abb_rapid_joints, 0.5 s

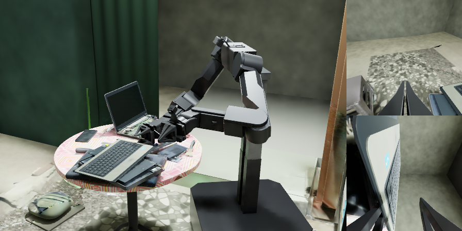R joints -37 -5 64 -58 59 -5 9, 523 206 100, 71 71 -6, 4 5 100, 48. L joints 14 -61 -25 109 58 73 -13, 434 549 245, 71 68 -18, 69 -72 1, 2. Camera 524 1844 819, -10 -93 -34, -99 11 0
T_ROB_R: MoveAbsJ [-37.1,-5.2,63.5,-57.7,59.2,-4.6,8.8], vmax, fine, tool0;
T_ROB_R: g_MoveTo 48.4;
T_ROB_L: MoveAbsJ [14.3,-61.3,-25.4,108.9,58.2,72.6,-13.1], vmax, fine, tool0;
T_ROB_L: g_MoveTo 2.3;

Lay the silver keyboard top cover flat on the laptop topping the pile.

T_ROB_R: MoveAbsJ [-37.6,-4.9,66.1,-58.2,57.6,-6.3,9.4], vmax, fine, tool0;
T_ROB_R: g_MoveTo 100.0;
T_ROB_L: g_MoveTo 3.0;
